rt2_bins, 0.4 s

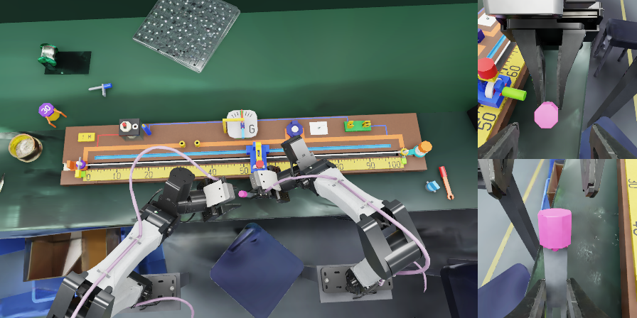R 248 -25 110, -21 83 -52, 98 20 -8, 13. L 235 32 158, 13 -88 -46, -98 -19 8, 46. Camera 81 24 1084, 27 -1 -96, -5 -100 0

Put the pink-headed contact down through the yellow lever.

0 128 128 128 128 128 128 255 129 122 125 128 128 128 124
